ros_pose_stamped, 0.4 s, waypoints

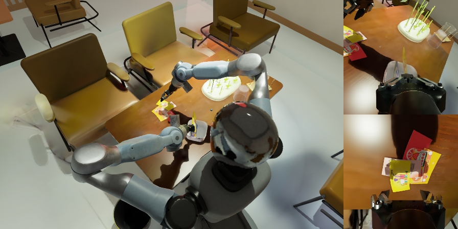R 653 -182 76, 35 23 -91, -26 95 14, 76. L 356 -166 132, 28 -72 -63, -68 -62 40, 1. Camera -105 327 1098, 49 -36 -79, -59 -81 1
right_pose: {position: {x: 0.6532, y: -0.1819, z: 0.0756}, orientation: {x: -0.117, y: 0.969, z: 0.096, w: 0.195}}
right_gripper: {position: 0.0756}
left_pose: {position: {x: 0.3561, y: -0.1656, z: 0.1322}, orientation: {x: 0.856, y: -0.289, z: 0.275, w: 0.328}}
left_gripper: {position: 0.0013}

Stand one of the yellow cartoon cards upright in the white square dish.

right_pose: {position: {x: 0.6617, y: -0.1833, z: 0.0641}, orientation: {x: -0.142, y: 0.967, z: 0.078, w: 0.199}}
right_gripper: {position: 0.0760}
left_pose: {position: {x: 0.3440, y: -0.1705, z: 0.1282}, orientation: {x: 0.854, y: -0.311, z: 0.275, w: 0.312}}
left_gripper: {position: 0.0000}
